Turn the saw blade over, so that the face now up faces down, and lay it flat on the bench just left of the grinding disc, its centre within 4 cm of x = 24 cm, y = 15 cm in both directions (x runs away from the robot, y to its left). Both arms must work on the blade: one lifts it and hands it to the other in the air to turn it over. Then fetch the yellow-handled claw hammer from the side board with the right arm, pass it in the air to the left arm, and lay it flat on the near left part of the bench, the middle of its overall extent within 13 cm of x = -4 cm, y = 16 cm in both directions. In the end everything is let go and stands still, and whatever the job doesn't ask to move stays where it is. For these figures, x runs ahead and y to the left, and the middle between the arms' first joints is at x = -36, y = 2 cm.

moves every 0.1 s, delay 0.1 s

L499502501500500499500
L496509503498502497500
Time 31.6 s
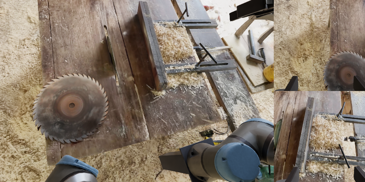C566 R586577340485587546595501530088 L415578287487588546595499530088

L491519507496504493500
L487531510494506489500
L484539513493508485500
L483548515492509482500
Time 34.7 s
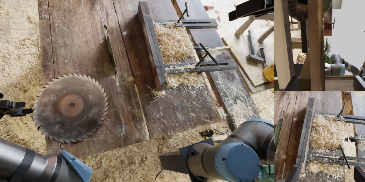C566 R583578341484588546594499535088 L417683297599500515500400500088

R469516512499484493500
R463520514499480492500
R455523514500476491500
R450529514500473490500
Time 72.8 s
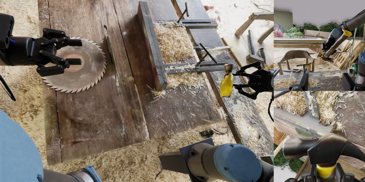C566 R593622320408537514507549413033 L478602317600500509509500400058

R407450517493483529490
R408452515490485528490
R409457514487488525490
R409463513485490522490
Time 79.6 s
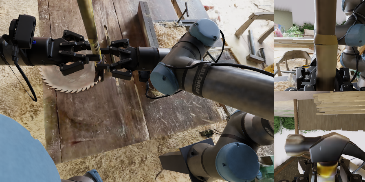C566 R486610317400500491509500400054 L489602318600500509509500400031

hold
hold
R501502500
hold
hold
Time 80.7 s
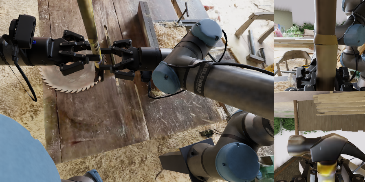C566 R490611318400501491509499400054 L489602318600500509509499400031

R517497501
R516495501
R510496501
R509494500
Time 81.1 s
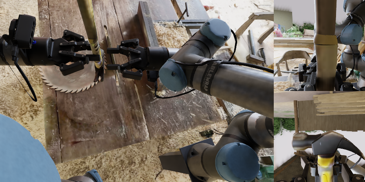C566 R494610318400500491509499400054 L489602318600500509509499400031

R509491501
R511486501
R508484501
R507483501
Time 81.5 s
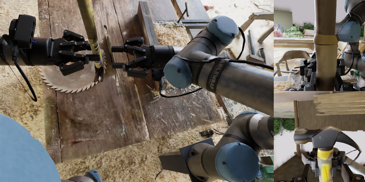C566 R498607318400501491509499400054 L489602318600500509509499400031

R507483501
R508483501
R507483501
R504489501
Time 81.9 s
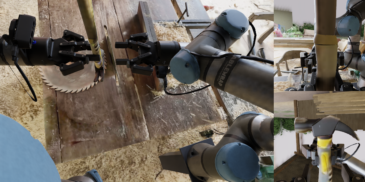C566 R500601319400501491509499400054 L489602318600500509509499400031

R502494500
R500498500
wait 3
L499502499
L499505496501501501490
L499510491501502503490
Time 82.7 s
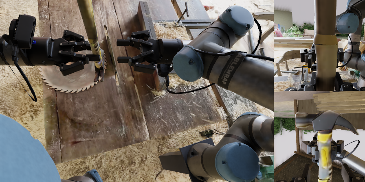C566 R501600319400500491509499400054 L489603317600501508508500400031

L498516485501503505490
L497522481501504508490
L495528478501504510490
L494532476500504512490
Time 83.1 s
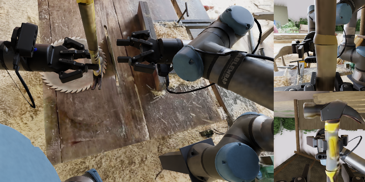C566 R501600319400500491509500400054 L488611310599511503503502400031

L492537474500504513490
L490541474500504515490
L487545474500503517490
L485548475499501519490
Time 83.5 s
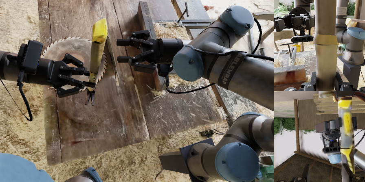C566 R501600319400500491509500400054 L485626301595530499498501400031

L482549476498500521490
L479550478498499522490
L476548481498497522490
L474547483498495522490
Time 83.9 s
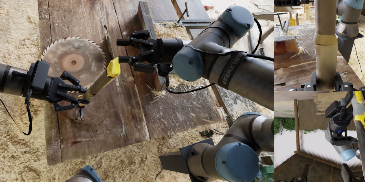C566 R501600319400500491509500400054 L478642294586551498499499400031

L473543486498494522490
L472540488498493522490
L471535490499492520490
L472530491499491519490
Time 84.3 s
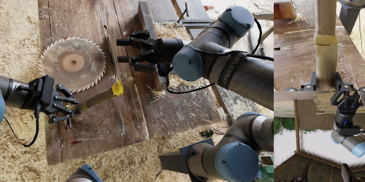C566 R501600319400500491509500400054 L468657289569573503508497400031

L474525492500491517490
L477520494500492514490
L481516495500493511490
L485511497500495508490
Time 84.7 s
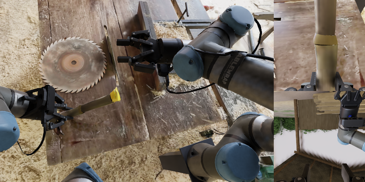C566 R501600319400500491509500400054 L459665286552585509519499402031

L491507497500497506490
L495503499500498503490
hold
hold
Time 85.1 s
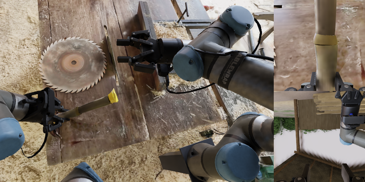C566 R501600319400500491509500400054 L457666286549587510521499402031

hold
hold
L502505500499500506490
L503510501498500511490
L504514501497500516490
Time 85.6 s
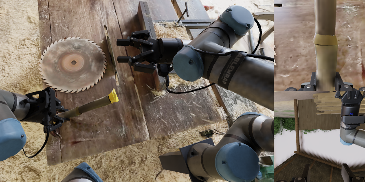C566 R501600319400500491509500400054 L458668286543590509521500402031

L502515501497500516490
L503515500496500516490
L503515500496500516490
L504515500496500516490
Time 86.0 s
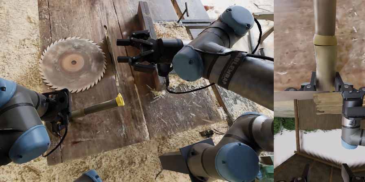C566 R501600319400500491509500400054 L459674286522597505521500402031

L503515500497500516490
L503515500497500516490
L503515500497500516490
L502512500497500513490
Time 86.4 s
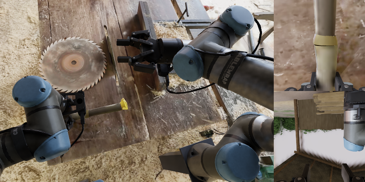C566 R501600319400500491509500400054 L460678287504600501521500402031

L500509500497500510490
L499504501499500505531
L499502501500500502531
L499500501501500500531
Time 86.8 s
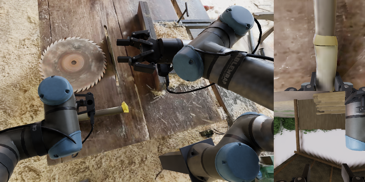C566 R501600319400500491509500400054 L460680287496600499521500402044

L499500500500500500523
L500500500500500500512
hold
hold
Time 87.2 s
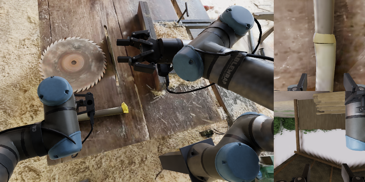C566 R501600319400500491509500400054 L460680286496600499521500402062

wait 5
L500494500
L500488500
L499483501
L499484501
L499484501
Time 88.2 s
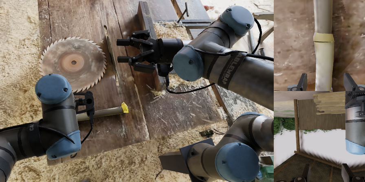C566 R501600319400500491509500400054 L460676286496600499521500402062

L500483500
L500483500
L500483500
L500484501
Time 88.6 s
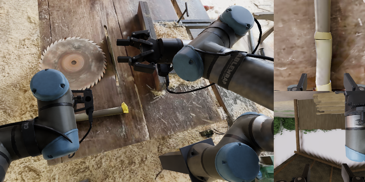C566 R501600319400500491509500400054 L460669286496600499521500402062

L500483501
L500483501
L500484500
L500490500
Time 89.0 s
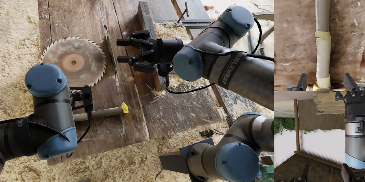C566 R501600319400500491509500400054 L460664286496600499521500402062

L500496500
hold
hold
hold
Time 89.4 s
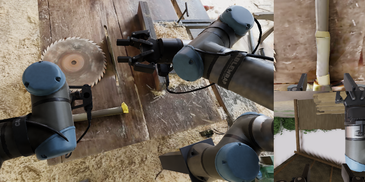C566 R501600319400500491509500400054 L460663286496600499521500402062

hold
hold
hold
hold
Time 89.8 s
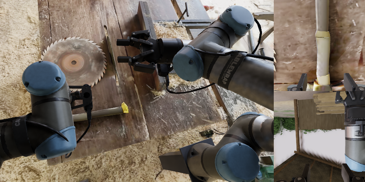C566 R501600319400500491509500400054 L460663286496600499521500402062

hold
hold
hold
hold
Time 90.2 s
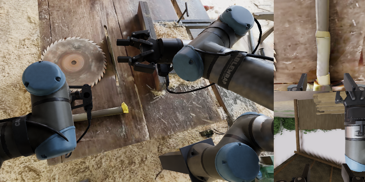C566 R501600319400500491509500400054 L460663286496600499521500402062

hold
hold
hold
hold
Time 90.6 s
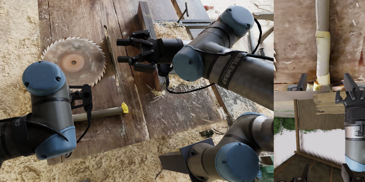C566 R501600319400500491509500400054 L460663286496600499521500402062

done
